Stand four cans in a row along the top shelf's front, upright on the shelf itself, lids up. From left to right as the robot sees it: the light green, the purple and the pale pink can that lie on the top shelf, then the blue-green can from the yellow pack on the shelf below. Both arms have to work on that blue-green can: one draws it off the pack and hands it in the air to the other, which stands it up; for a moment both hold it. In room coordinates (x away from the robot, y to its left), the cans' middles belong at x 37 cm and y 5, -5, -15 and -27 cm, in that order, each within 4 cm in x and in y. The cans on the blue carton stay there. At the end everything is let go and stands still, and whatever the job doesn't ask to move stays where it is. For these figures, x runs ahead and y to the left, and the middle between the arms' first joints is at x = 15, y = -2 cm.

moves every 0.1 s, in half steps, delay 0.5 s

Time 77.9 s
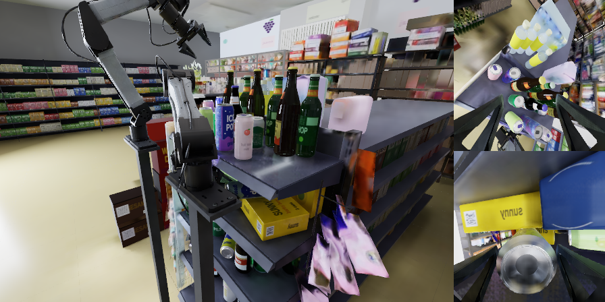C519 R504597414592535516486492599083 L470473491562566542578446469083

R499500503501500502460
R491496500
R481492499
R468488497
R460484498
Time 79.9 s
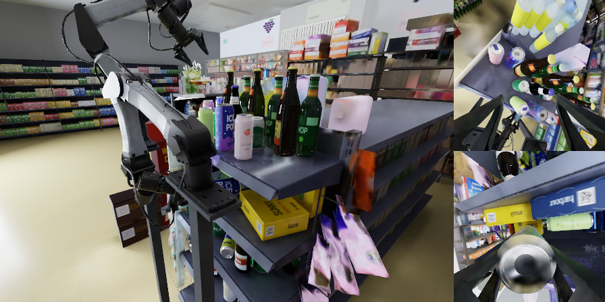C519 R472593406589536530473487595065 L467485477556578527582452469083

R462484462499470489490 L475560429475506517500
R474486471500478491490 L480542449479502512500
R474480475500478493490 L477542448480502514500
R470472476500476493490 L475548440477504516500
R459464473502470496490 L470558427474506519500
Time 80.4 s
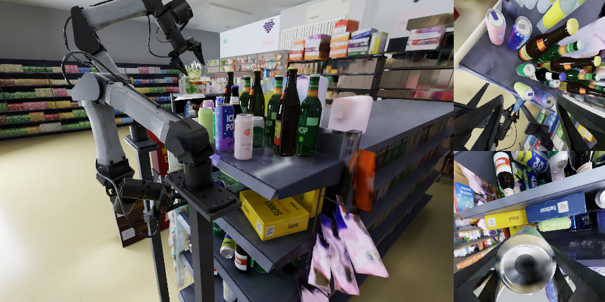C519 R459594400581538545458484589065 L463496465548587514585457470083

R468468481502476496490 L478542450480502514500
R475456484506476494490 L475540448479502516512
R479444484507474492490 L471546441478504517512
R472434484508468491490 L467554429473506522506
R470422487511464491490 L463556427472506523500
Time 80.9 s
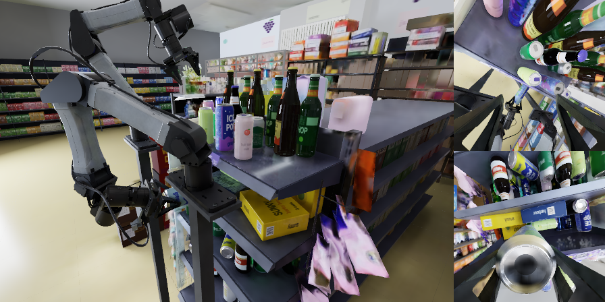C519 R451593396573539557445483582065 L459504455540591501587462470083

R477414492513462490490 L462554425473506525500
R483410498515462489490 L462552425473506525500
R484406500517460490490 L462550425472504523500
R480404502517458490490 L464550424472504523500
R480406502517458490490 L463548427474504524500
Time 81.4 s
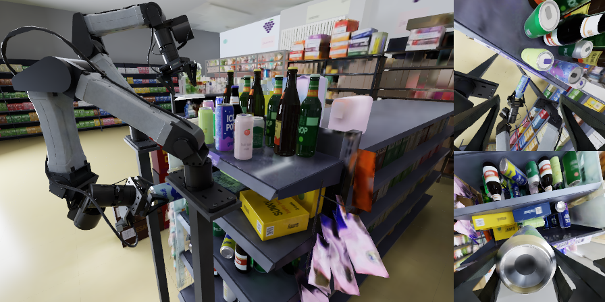C519 R442584391561539569433479571065 L454514442528595486590469469094

R481412504517462490490 L465542435476502523500
R484422504516466491490 L470538443478500522500
R487434505514468492490 L473532453481500520500
R489442504514472492490 L475528461484500521500
R490454503513476490490 L480522470488500516500
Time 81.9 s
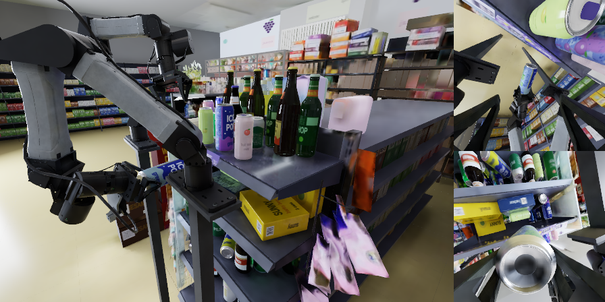C519 R439568389545533583420475554065 L448524428513595470591477466094

R490460503511478491490 L485522474490500515500
R493464504509480492490 L487520477491500512500
R493464504509482492490 L488522479494500513500
R492464502509482492490 L487520482494502513500
R492466502510482490490 L488520484494502513500
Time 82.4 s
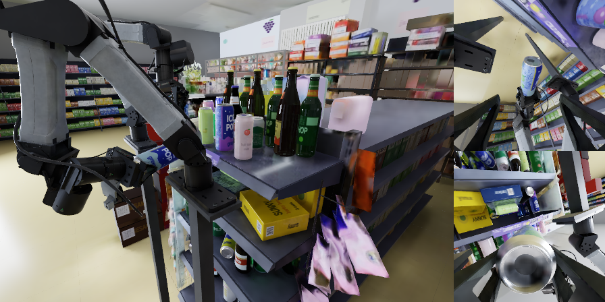C519 R437559389536529589414473543065 L445529421504592462592482466094

R492464502508482491490 L488520484493502511500
R492470502509482492490 L489518485494502510500
R494474501508484491490 L489512488496500509500
R497480502508486491490 L488510491497500506500
R497482502507488492490 L489508493497500506500
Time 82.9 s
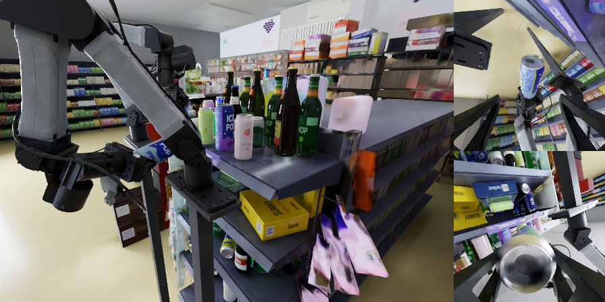C519 R436555389531527591412473538065 L445532418500591459592484465094

R497482502507488492490 L490508494497500506500
R497482502507488492490 L490506494499500505500
R495486503506490494490 L491506496499500505500
R497492502503494498490 L491506496
R498496501 L495504499
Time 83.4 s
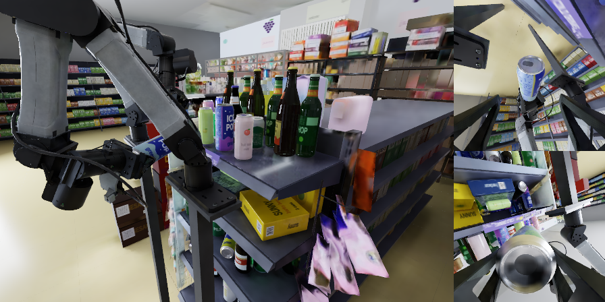C519 R436554389529526592411472536065 L444533417498590457592485465094

hold
hold
hold
hold
L501516490
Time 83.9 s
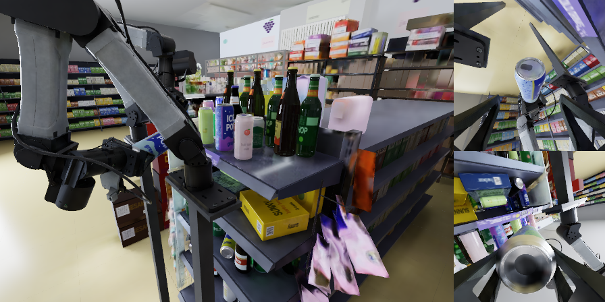C519 R435551389525522594408474530065 L443534416497590457593487465094

L502532480
L500548475
L496550477
L495544482503496505500
L498536488503496505500
L500530491
L499526494
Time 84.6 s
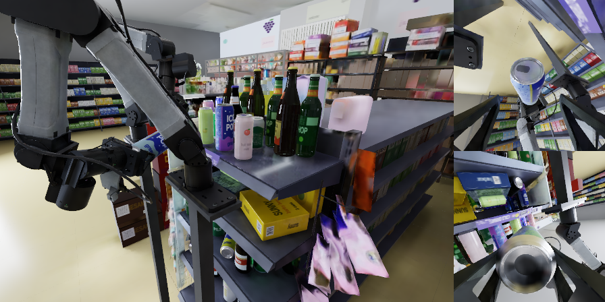C519 R435551389525522594408474530065 L444539412497589455592485463094

L500522496
L501518497
L501518497
L501518497
L502518499
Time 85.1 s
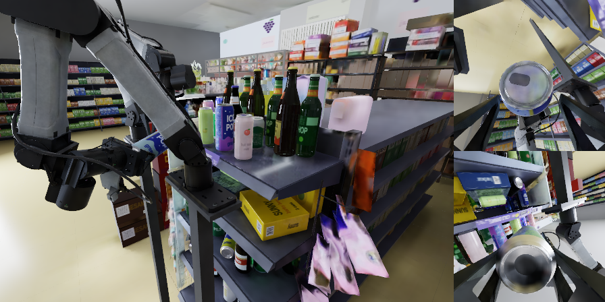C519 R435551389525522594408474530065 L443546408495589455592487464094

L501514502
L502510503
L503506505
L506504506
L506504506
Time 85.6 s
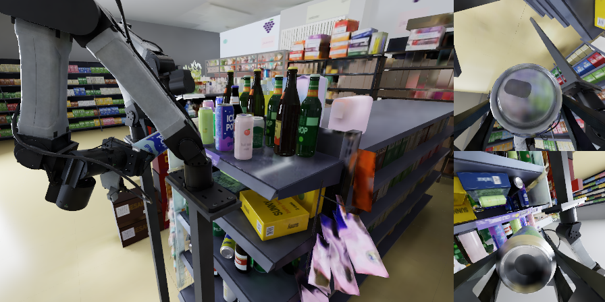C519 R435551389525522594408474531065 L443549407495589455592487464094

L506502506
L506502506
L505502504
L504500502
hold
hold
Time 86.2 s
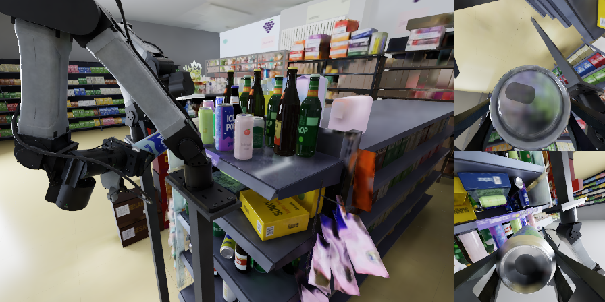C519 R436551389525522594408474531065 L443550407494589455593488464094

L500500500499500498460
L500498500499500498460
L500500500499500498460
L500500500500500500460
L498500501500500500460
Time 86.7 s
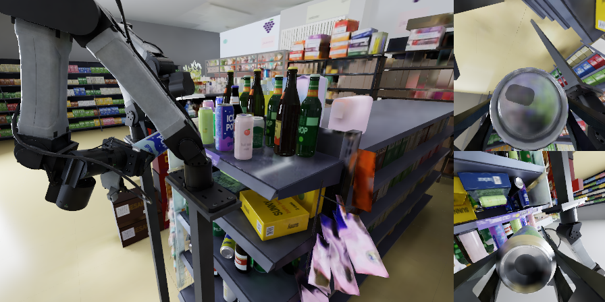C519 R436551389525522594408474531065 L443550407495590456593488465084

L500500500500500500460
hold
hold
hold
hold
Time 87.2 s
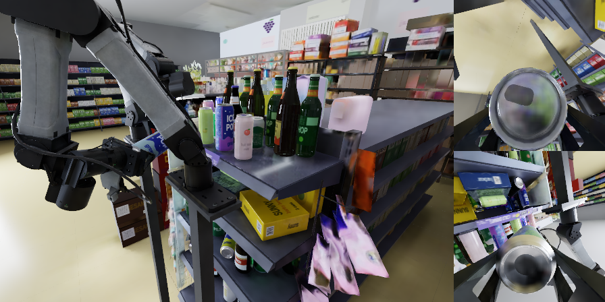C519 R436551389525522594408474531065 L443550407495590456593487465066

R500500500500500500530
R500500500500500500530
R500502500500500500523
R501508497 L502488487493500500490
R502510499 L501486486491500500490
R502510499 L501486486491500500490
R494510478 L501486486491502500490
R487512457 L501486486491502500490
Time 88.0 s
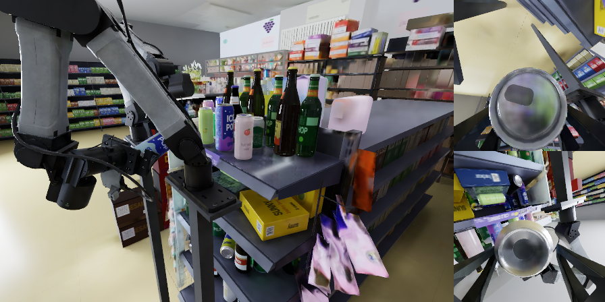C519 R435550390524521595408475529093 L443552409496592460593488465066

R480516437 L503488489493502500490
R482520432499508503500 L505488493
R490518446498510504500 L511478499505504493490
R499516462498512504500 L515468503515506487490
R504510479498512501500 L525458511528510480490
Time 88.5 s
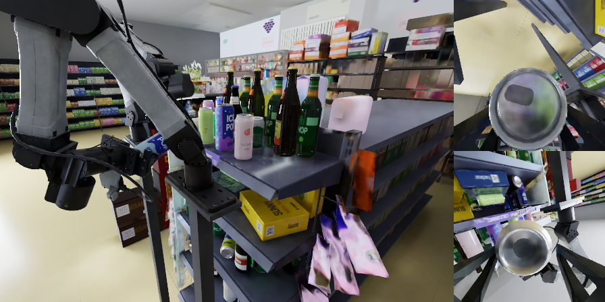C519 R433550386522521595407476527093 L442552408495591458593489465066

R506510490499510498500 L534454520535512473490
R506508494499508498500 L549450525541512467490
R504508495501506497500 L560450528546514464490
R504508495 L570452527551514464490
R504508495 L577454525553516463490
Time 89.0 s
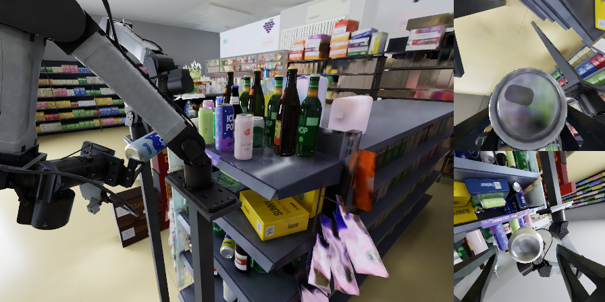C519 R430552377522522595407474528093 L443547407495592461591488460066

R502506496 L583452520553516460490
L586450518554516458490
L590448513556516457490
L593448514558516456490
L596448512558514456490
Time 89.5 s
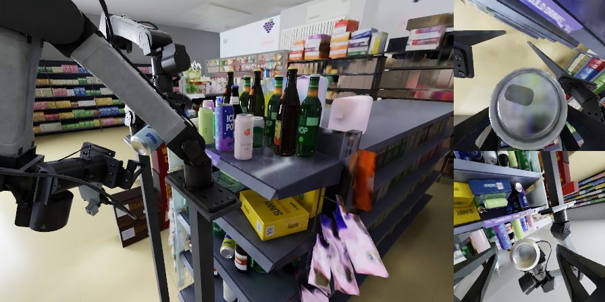C519 R431553377524522594408474530093 L452533407509598483583483447066

L598446511559514455490
L575460519548510463490
L578460515549510461490
L582454511552512459490
L575460510545510463490
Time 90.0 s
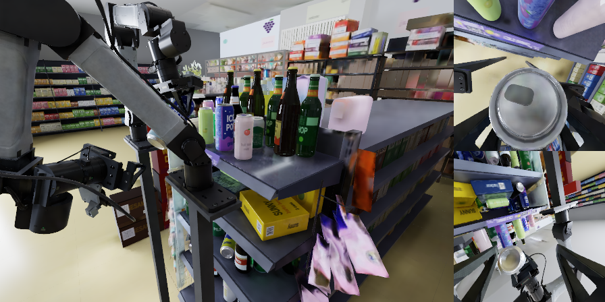C519 R431553377525522594408475531093 L465524402526596504573483434066

L577458506549510461490
L583452501552510459490
L579456501548510459490
L581460497548508459490
L587460492548508459490
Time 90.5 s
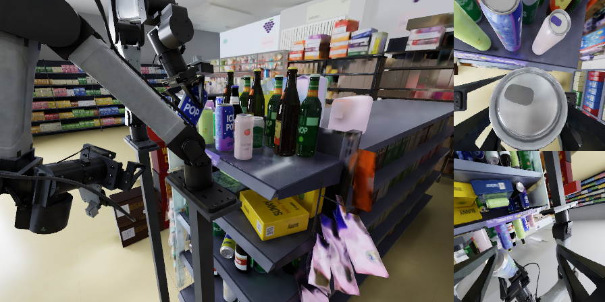C519 R431553377525522594408475531093 L476519397540590517565485426066

L595456480549508456490
L595468485547508457490
L598474486543506459490
L601476488542504460490
L580472503538502467490
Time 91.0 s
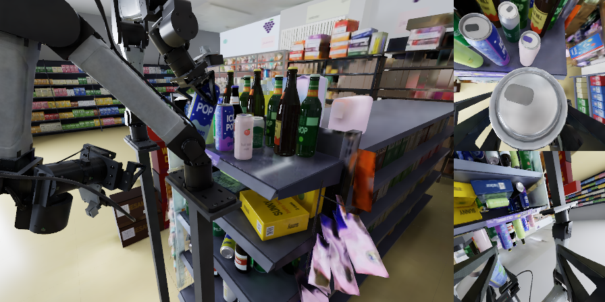C519 R431553377525522594408475531093 L487516389552581526559488420066

L582478518539498468490
L592482528539496468490
L609488530538494467490
L588486542539492471490
L582490555541490474490
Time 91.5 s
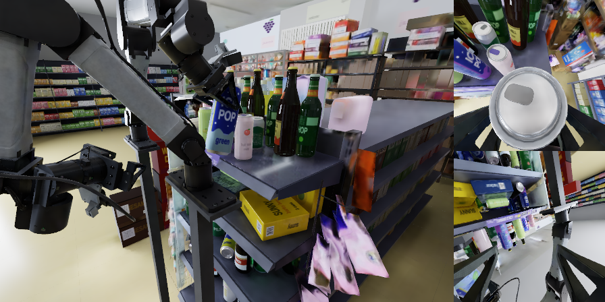C519 R431553377525522594408475531093 L499519379561574529553489416066

L587490559540490473490
L599494561539488471490
L576488565539488475490
L560494572541488479490
L550492568536488479490
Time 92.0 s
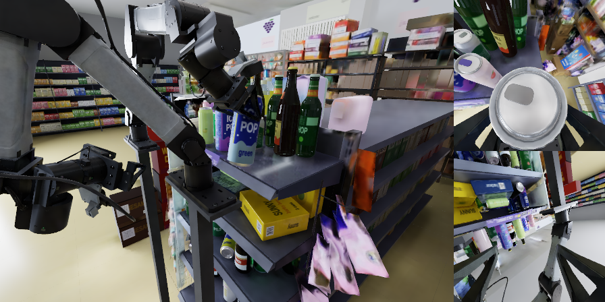C519 R431553377525522594408475531093 L513525377565569531551491414066

L544496569537486481490
L533506573540486486490
L525514568540486486490
L519512561538486485490
L512508558535488485490
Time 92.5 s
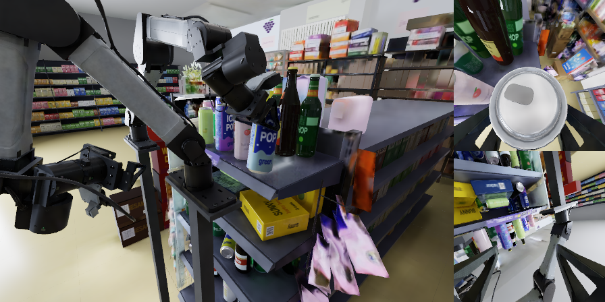C519 R431553377525522594408475531093 L524528379568565533551490414066

L511506556535488485490
L509500557535488485490
L507506556533488490490
L504512555532488491490
L503518554532488491490
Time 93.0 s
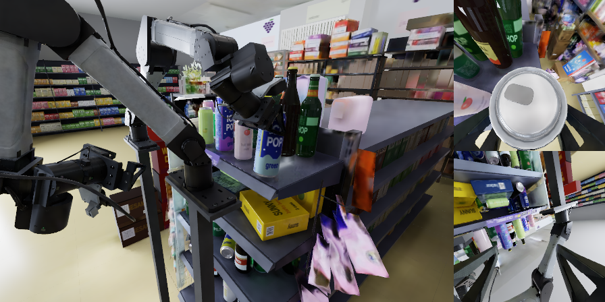C519 R431553377525522594408475531093 L527534381568564535551493415066

L503518554531488494490
L500518553530490497490
L499518551530490497490
L499518551530490497490
L499518551530490497490
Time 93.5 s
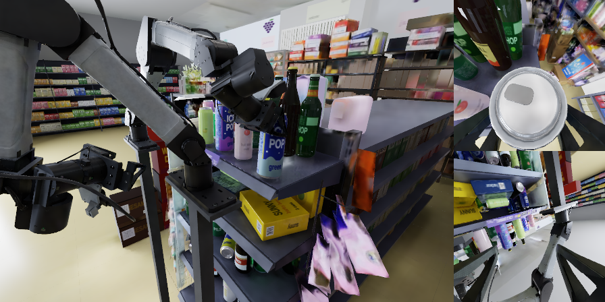C519 R431553377525522594408475531093 L528534382570560537552492415066

L499518551530490497490
L497518548527490499490
L498516540523492500490
L500516528515494503490
L502512520511496503490
L501512511505498501490
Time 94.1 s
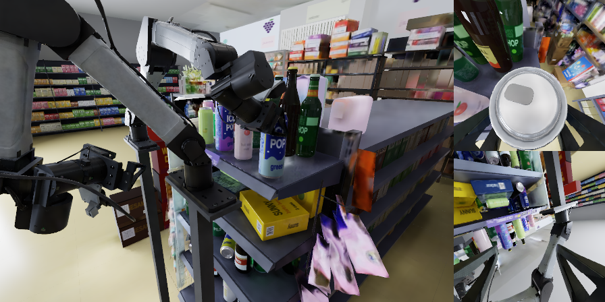C519 R431553377525522594408475531093 L528534384571557541553494416066

L502512503
L499510498
L500510496
L501510497
L501510497
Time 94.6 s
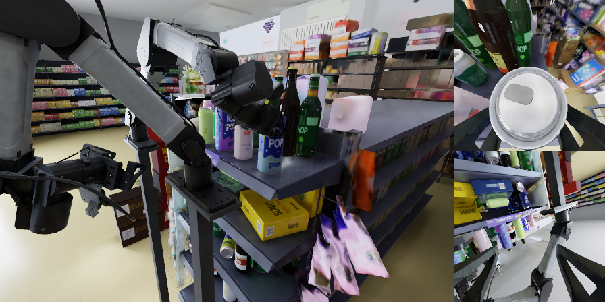C519 R431553377525522594408475531093 L528534388570553547556500417066

L500510496499500503532
L500510496499500503532
L501508495498500501525
L503482489493502495500
L502466487493502492500
L500466488493502492500
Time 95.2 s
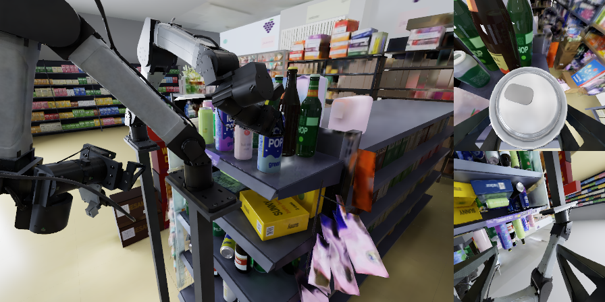C519 R431553377525522594408475531093 L528534388570553548556501417071

L490460483493502492500
L481454479494502494500
L464442470494500494500
L453430453492500491500
L454424443487500485500
